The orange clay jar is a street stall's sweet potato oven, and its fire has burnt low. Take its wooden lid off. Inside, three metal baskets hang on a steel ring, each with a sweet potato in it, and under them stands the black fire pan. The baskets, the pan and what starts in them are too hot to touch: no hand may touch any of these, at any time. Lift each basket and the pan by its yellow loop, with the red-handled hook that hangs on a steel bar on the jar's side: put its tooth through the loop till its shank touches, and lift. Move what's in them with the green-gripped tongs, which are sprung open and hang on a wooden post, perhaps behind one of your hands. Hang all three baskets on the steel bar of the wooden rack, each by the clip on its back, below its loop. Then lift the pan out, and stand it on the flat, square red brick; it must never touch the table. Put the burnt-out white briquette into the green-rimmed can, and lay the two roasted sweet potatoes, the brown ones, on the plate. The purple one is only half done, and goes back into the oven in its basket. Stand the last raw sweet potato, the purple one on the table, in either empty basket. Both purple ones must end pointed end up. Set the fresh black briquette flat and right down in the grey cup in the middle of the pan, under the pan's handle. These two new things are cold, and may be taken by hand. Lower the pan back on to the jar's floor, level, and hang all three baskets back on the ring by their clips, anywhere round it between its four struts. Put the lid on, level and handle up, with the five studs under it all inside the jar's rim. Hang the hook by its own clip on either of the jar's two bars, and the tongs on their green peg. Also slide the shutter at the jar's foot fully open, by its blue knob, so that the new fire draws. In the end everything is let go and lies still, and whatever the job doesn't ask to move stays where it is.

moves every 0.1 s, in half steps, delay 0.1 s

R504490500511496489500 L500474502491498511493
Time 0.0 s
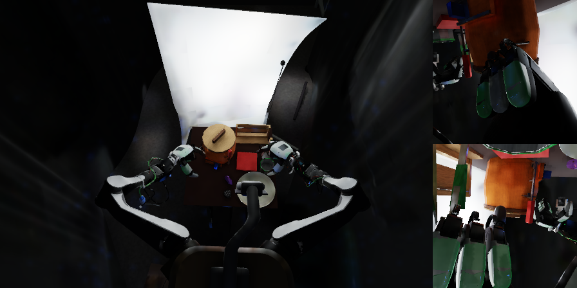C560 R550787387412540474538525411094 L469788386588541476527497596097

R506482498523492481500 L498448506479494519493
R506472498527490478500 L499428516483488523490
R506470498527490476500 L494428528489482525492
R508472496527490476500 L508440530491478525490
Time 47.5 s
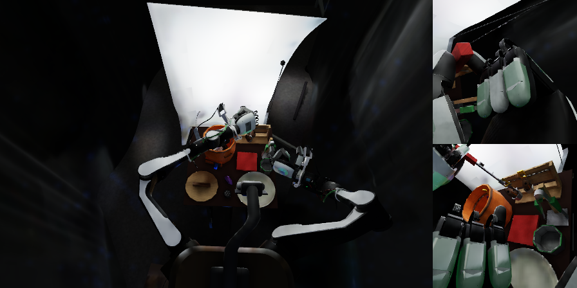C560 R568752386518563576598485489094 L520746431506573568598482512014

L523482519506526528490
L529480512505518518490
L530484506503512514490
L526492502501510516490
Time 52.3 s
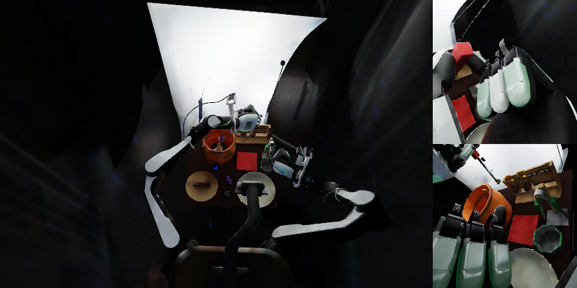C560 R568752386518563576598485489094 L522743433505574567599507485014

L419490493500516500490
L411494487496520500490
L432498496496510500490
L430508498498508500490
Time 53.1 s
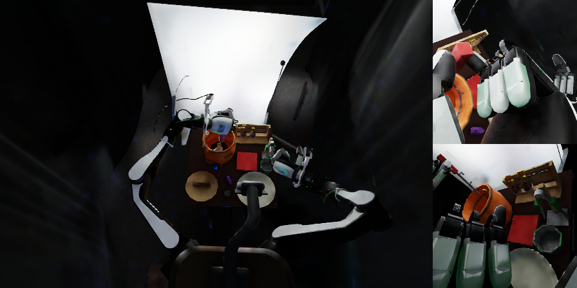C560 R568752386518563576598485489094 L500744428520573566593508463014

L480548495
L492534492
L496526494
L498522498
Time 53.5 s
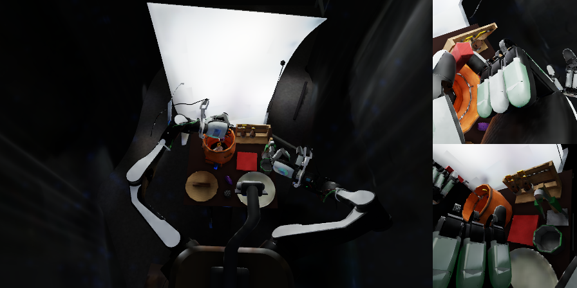C560 R568752386518563576598485489094 L498751427519573565593508464014

L498522500
L498518500
L502508504
L504500508500500498490
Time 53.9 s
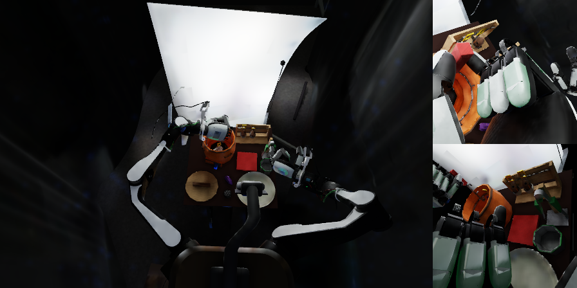C560 R568752386518563576598485489094 L498755427519574565593508464014

L507494510
L508494508
L506496504
L504496504
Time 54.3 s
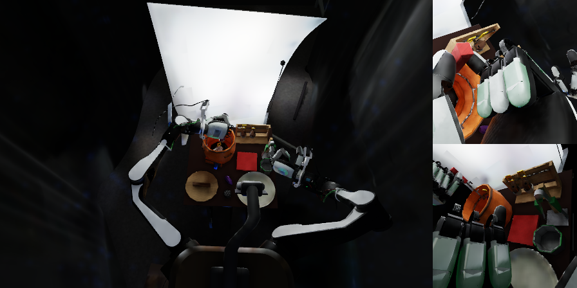C560 R568752386518563576598485489094 L498754429519573566593508464014

hold
hold
hold
hold
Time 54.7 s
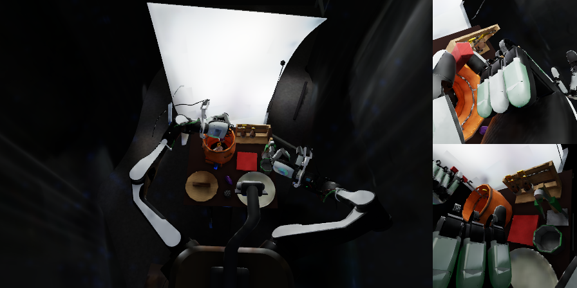C560 R568752386518563576598485489094 L499754430519573566593508464014

L502502504
L504508508
L505508510
L507506512500502500490
L507504512
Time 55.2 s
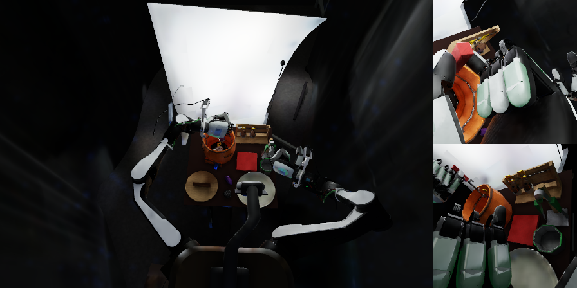C560 R568752386518563576598485489094 L499755431519573566593508464014

L507502512
L507500512
L507500512
L507498510
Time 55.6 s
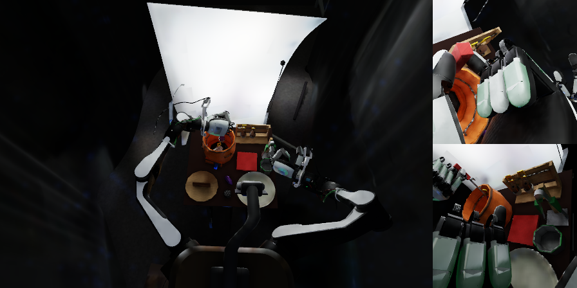C560 R568752386518563576598485489094 L500755434520573565593507464014

L506498506
L504498504
L502498504
L502500504
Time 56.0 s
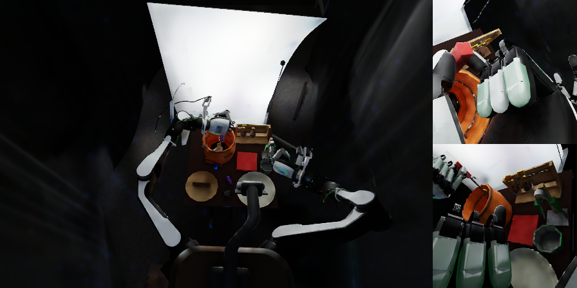C560 R568752386518563576598485489094 L501755435520573565593507464014

hold
hold
hold
hold
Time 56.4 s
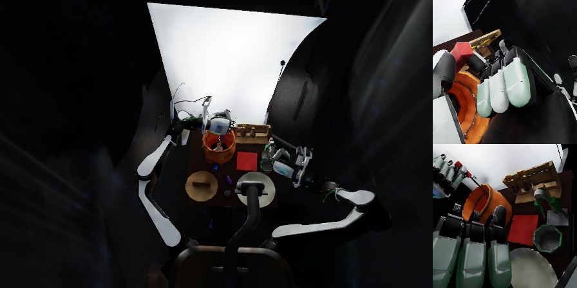C560 R568752386518563576598485489094 L501754435520573565593508463014

hold
L500492500
L500482500
L498474500
L498468502
L494468494500498498490
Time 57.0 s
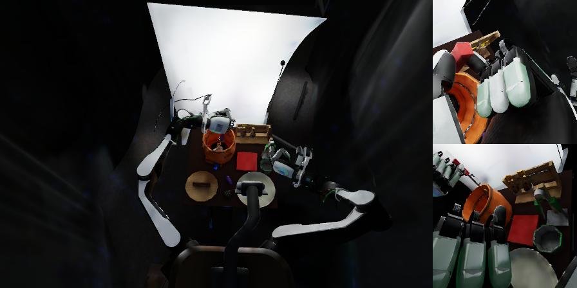C560 R568752386518563576598485489094 L501751435519573565593508463014

L489468487
L489464481
L483464483
L489448491
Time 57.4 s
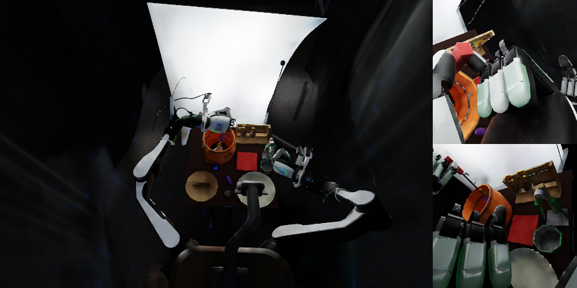C560 R568752386518563576598485489094 L500746432520574564593507463014

L496434494
L502418498
L504412500
L508422502
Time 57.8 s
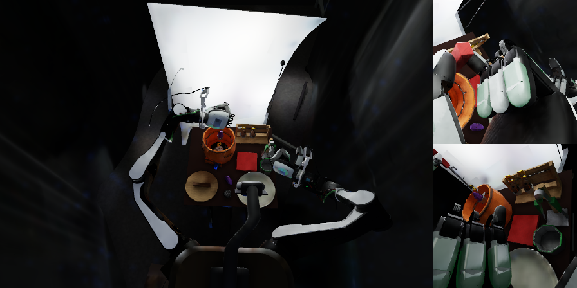C560 R568752386518563576598485489094 L499733431519574564593507464014

L518432501
L538452500504500498490
L556464501504498498490
L574480500502494500490
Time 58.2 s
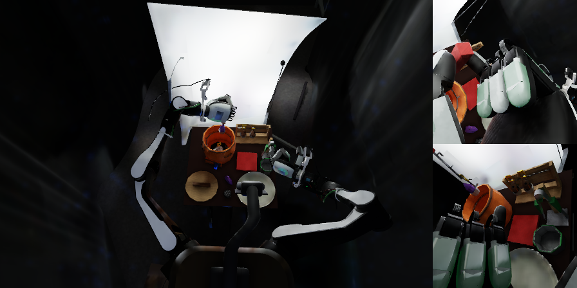C560 R568752386518563576598485489094 L503724432518573566594507466014

L586490497502494502490
L578494495
L578500495502496500490
L578506497500492500490
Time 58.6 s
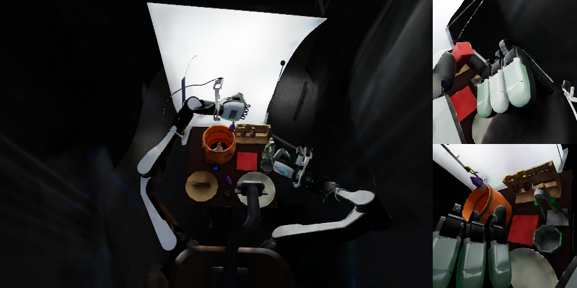C560 R568752386518563576598485489094 L516723432515573566595507471014

L584508499502490500490
L564502494
L566504494502496500490
L570510498502490500490
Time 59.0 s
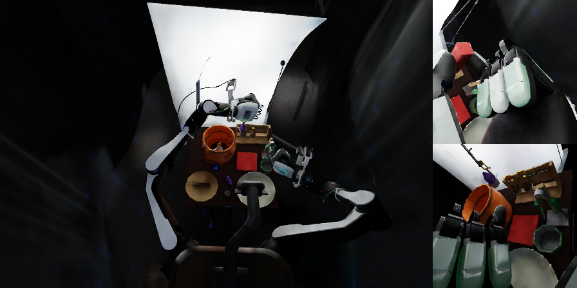C560 R568752386518563576598485489094 L528725432512573567597507476014

L576514502502488500490
L584524495502490500490
L586532493502492500490
L576532494504492500490
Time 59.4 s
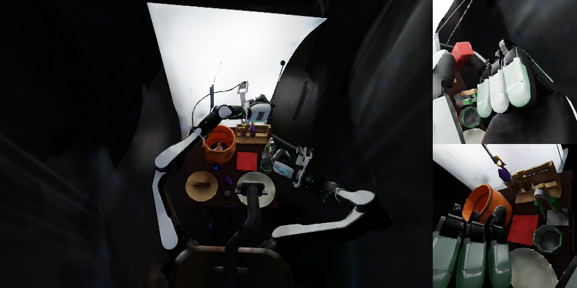C560 R568752386518563576598485489094 L541730433505573568599507485014

L560538494502492500490
L546540497502492500490
L536538498500494500490
L526530498
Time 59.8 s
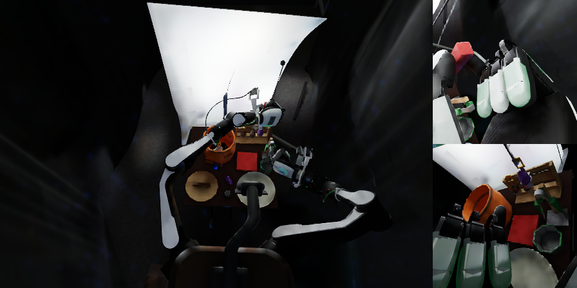C560 R568752386518563576598485489094 L550738433501573568599507491014

L520522501500496500490
L514516501
L512514501502496500490
L510512501
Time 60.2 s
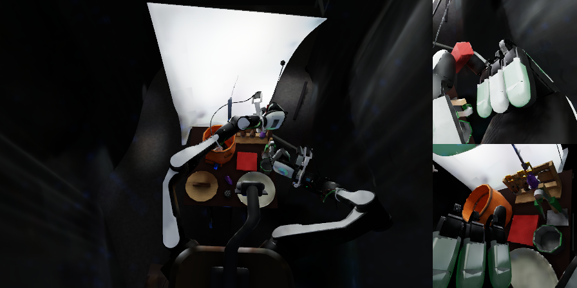C560 R568752386518563576598485489094 L552742433500573568600507493014

L506506502
L504506504502498498490
L502504508
L500506506
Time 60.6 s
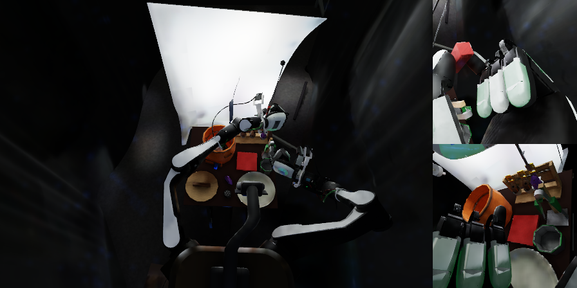C560 R568752386518563576598485489094 L554744433500573569600506494014

L500506506
L500504504
L500502504
hold
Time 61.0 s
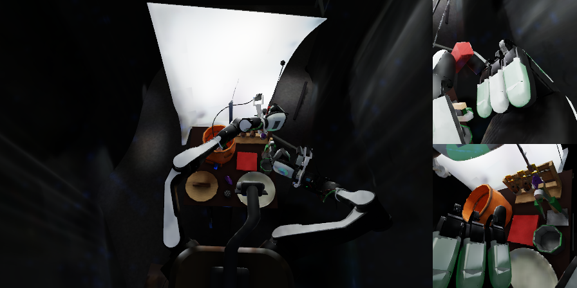C560 R568752386518563576598485489094 L554745434500573569600506494014

hold
hold
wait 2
L499506518498500500490
L498514534496502500490
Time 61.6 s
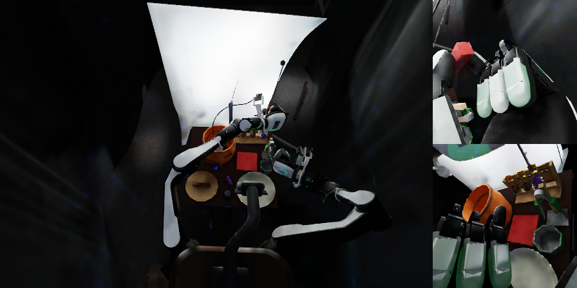C560 R568752386518563576598485489094 L554745435500572569600506493014

L496514526
L497516518
L503512516
L507516510
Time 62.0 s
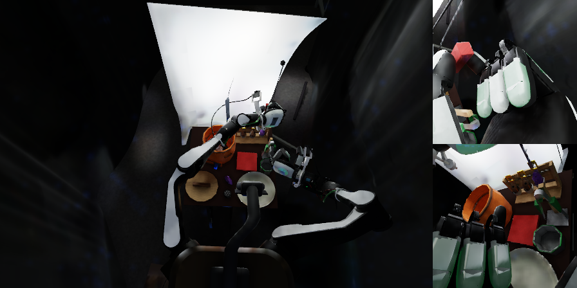C560 R568752386518563576598485489094 L553747440500573568600506493014

L504520506
L502522502
L502522500
L500514500
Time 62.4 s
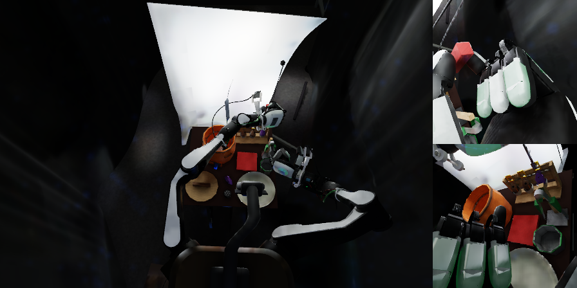C560 R568752386518563576598485489094 L553750441500573568600506493014

L498514500
L498514500
L498518500
L498514500
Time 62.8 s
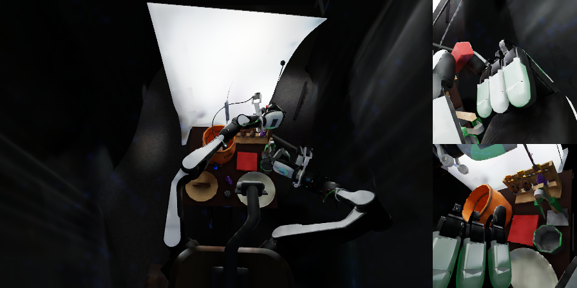C560 R568752386518563576598485489094 L554753441500573568600506493014

L498510500
L498508500
L498508500
L498510500
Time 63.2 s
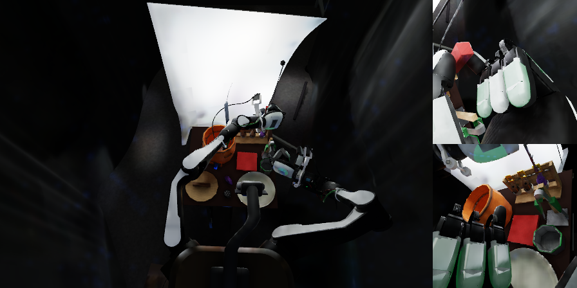C560 R568752386518563576598485489094 L553754441500573568600506493014

L498508500
L498506500
L498504500
L498504500
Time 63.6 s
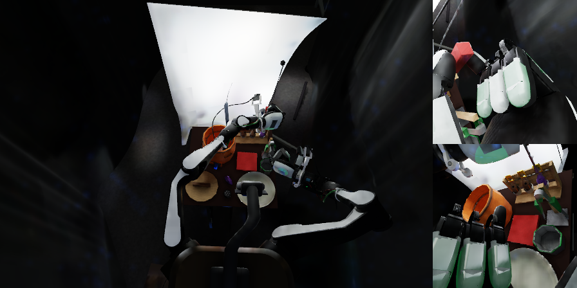C560 R568752386518563576598485489094 L553754441500574568600506493014

hold
hold
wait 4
L498500494
L495500488
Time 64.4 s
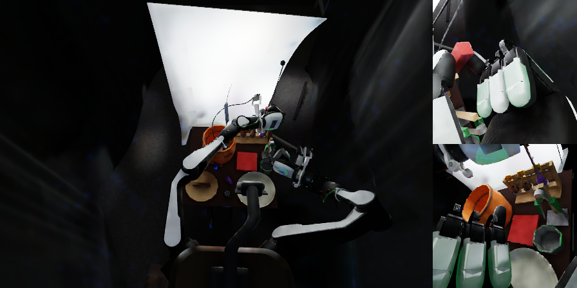C560 R568752386518563576598485489094 L553754440500574568600506493014

L497498482
L495494482
L493472478
L494448474502500498490
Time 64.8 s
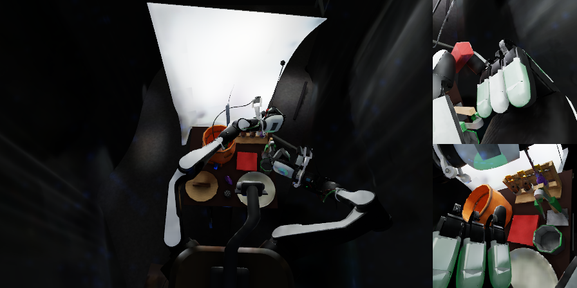C560 R568752386518563576598485489094 L553754436499575566600507493014

L470444474509500489490
L444454475513498483490
L429476482507496484490
L413492487505490488490
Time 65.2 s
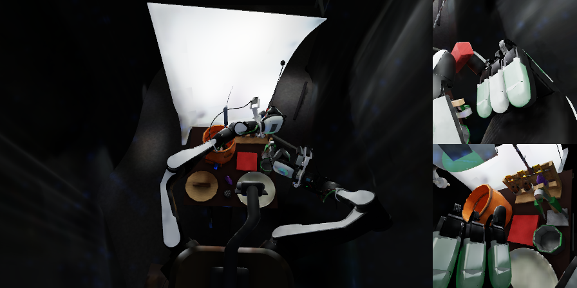C560 R568752386518563576598485489094 L549745430507570571600498492014

L409496485507486488490
L409496477509486485490
L435500484503490490490
L435506482500484494490
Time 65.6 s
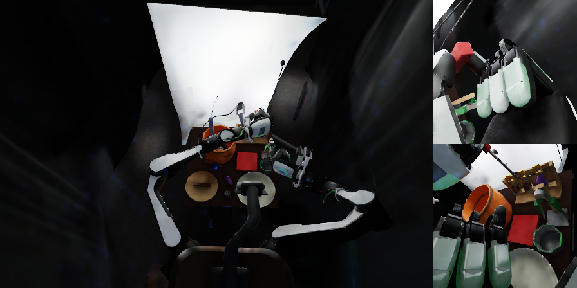C560 R568752386518563576598485489094 L535744426508566574599489499014

L428500476506480496490
L428494464510480495490
L444498473504486496490
L440498475500478500490
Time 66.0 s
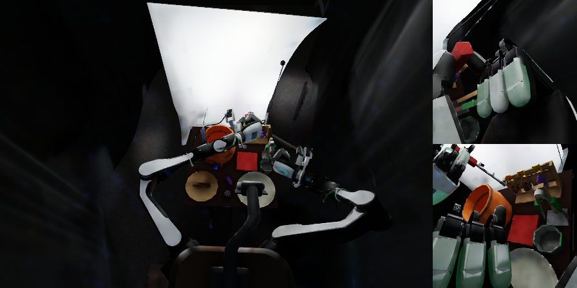C560 R568752386518563576598485489094 L525744421502564577598485510014

L434492472500470504490
L444498469494472502490
L444496467494472508490
L440490467495470514490
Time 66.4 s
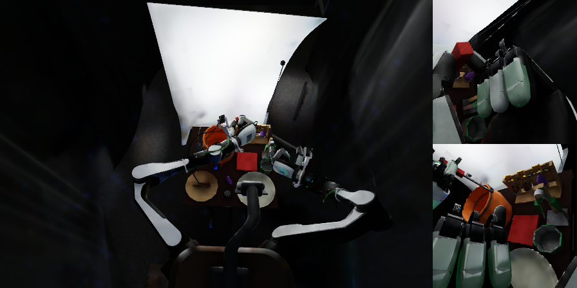C560 R568752386518563576598485489094 L514743417484563576595490528014

L438492466491468517490
L442492469491468519490
L450516475493476516490
L459542482495484512490
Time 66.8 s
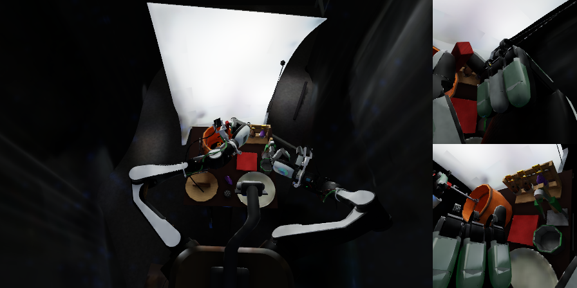C560 R568752386518563576598485489094 L501743412461564566587503549014

L481566487496494508490
L496574492
L502552496
L502546498
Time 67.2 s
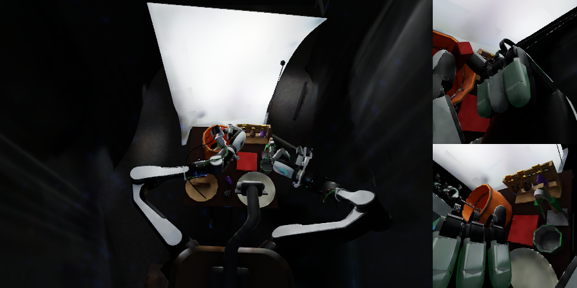C560 R568752386518563576598485489094 L498755410456564563585508552014

L508542498
L506542498
L506534498
L504526500
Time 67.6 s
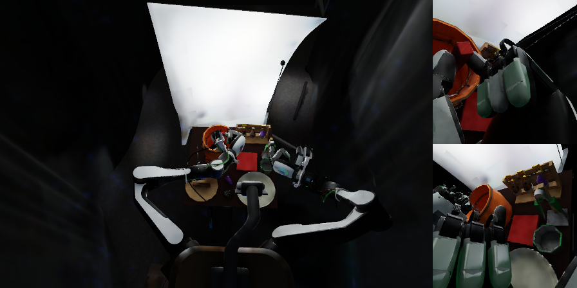C560 R568752386518563576598485489094 L499763409456564563585508551014

L504520502
L502518500
L502512500
L500502504
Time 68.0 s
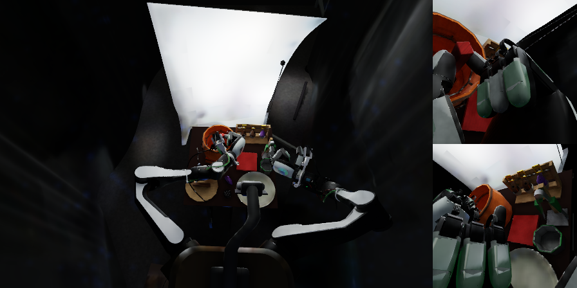C560 R568752386518563576598485489094 L499766409456564563586508551014

L496496508
L493494510502500500490
L495492510
L495492510
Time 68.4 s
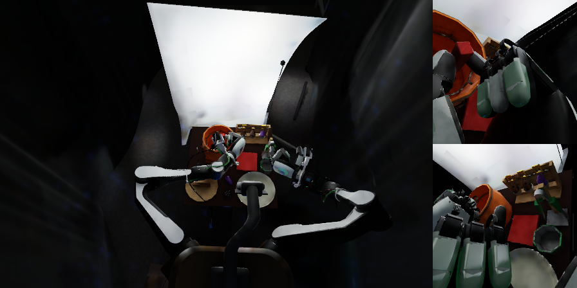C560 R568752386518563576598485489094 L499766410457564564586508550014

L494494508
L496496506
L498496504
L498496502
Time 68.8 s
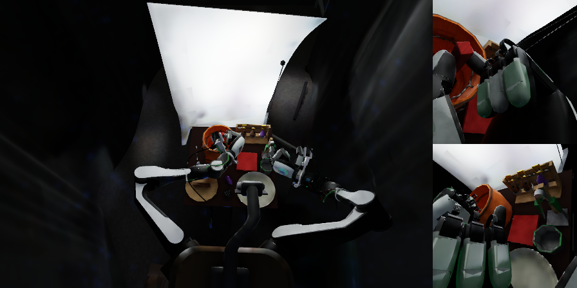C560 R568752386518563576598485489094 L498765411457564564586507551014

L498496502
hold
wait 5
L498500506
L495498510
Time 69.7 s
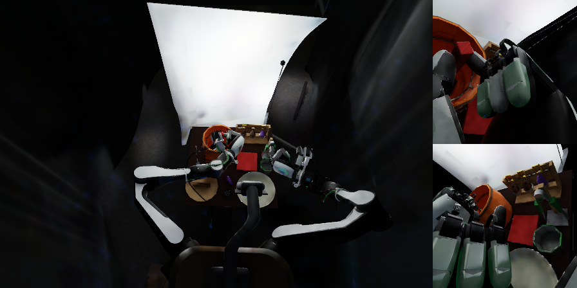C560 R568752386518563576598485489094 L498765412457564564586507550014

L493498512
L491498515
L489500515
L489500515
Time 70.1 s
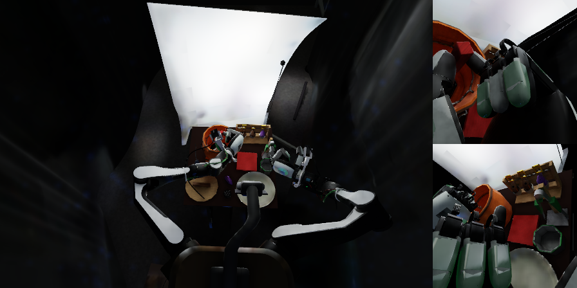C560 R568752386518563576598485489094 L497764414457564564586507550014

L491500513
L491500513
L493500510
L492500508
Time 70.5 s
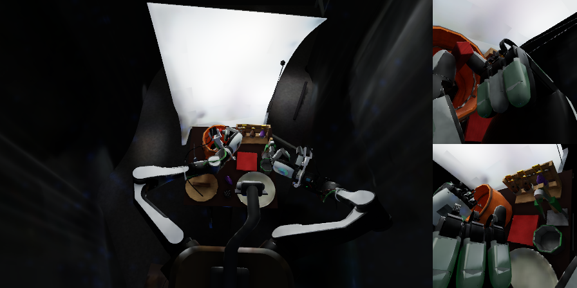C560 R568752386518563576598485489094 L496764416457564564586507550014

L494500506
L496502504
L498502504
hold
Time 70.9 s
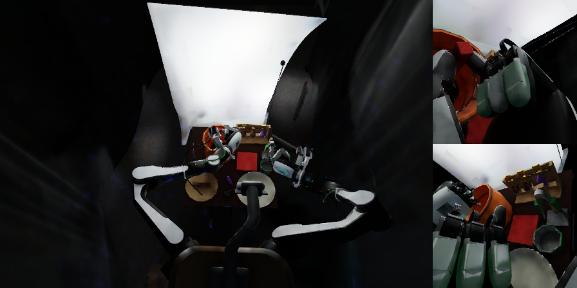C560 R568752386518563576598485489094 L495764417457564564586507550014

hold
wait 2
L500492500502500500490
L500484498
L500474498
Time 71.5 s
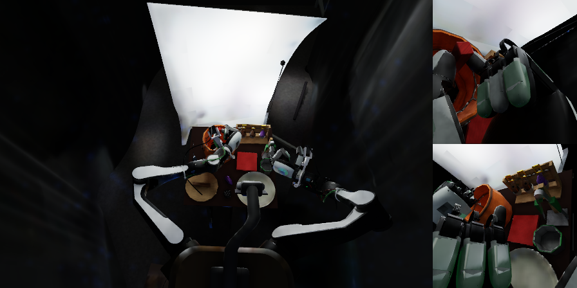C560 R568752386518563576598485489094 L495763417457563564586507550014

L498470500
L498460500
L498444502
L500426502
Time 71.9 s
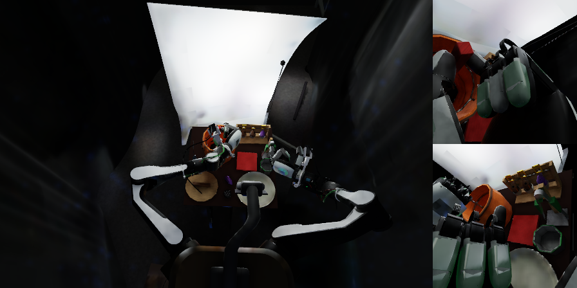C560 R568752386518563576598485489094 L495757417457564564586508550014

L500414502
L500408500
L502406500
L504406500
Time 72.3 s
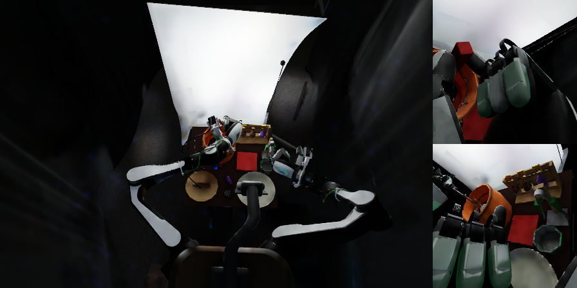C560 R568752386518563576598485489094 L495743417456563564586509551014

L506406500
L510416497
L516424495504504498490
L535440484502510500490
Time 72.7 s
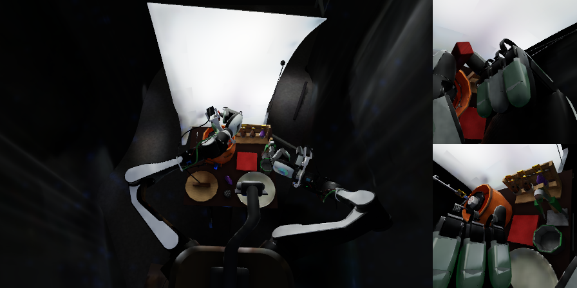C560 R568752386518563576598485489094 L495728417456563564586508551014

L551452473504514498490
L568466464504518500490
L576476458502520500490
L572482458502520500490
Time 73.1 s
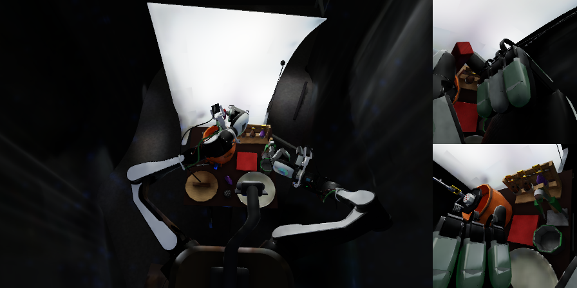C560 R568752386518563576598485489094 L503723412462564567590508544014

L572486458504520500490
L574490458504522500490
L578492455504524500490
L556494467504518500490
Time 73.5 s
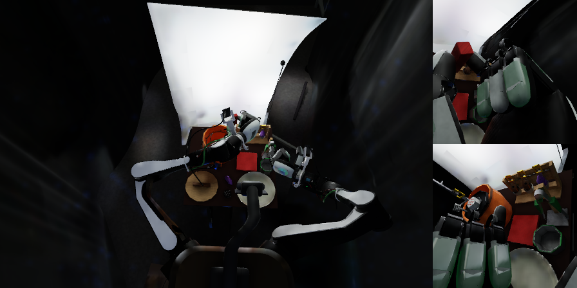C560 R568752386518563576598485489094 L515722405470564571594508533014

L554508467504518500490
L558520465504522500490
L544518471502518500490
L535534476502518500490
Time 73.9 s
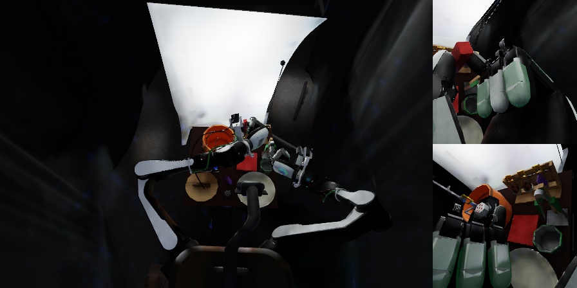C560 R568752386518563576598485489094 L524726399479564574597507522014

L527550482504518500490
L519548485502516500490
L505556490500514500490
L500558496504514498490
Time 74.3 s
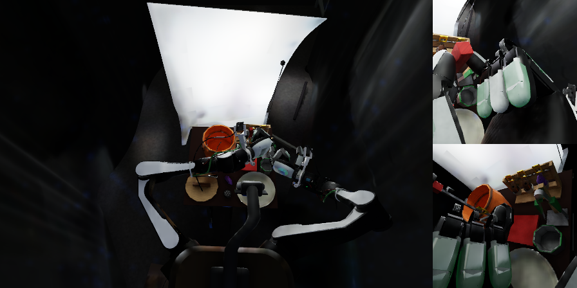C560 R568752386518563576598485489094 L529735396487563576599506511014

L496574494502514498490
L490578497502516498490
L488570499504518498490
L486548501502512500490
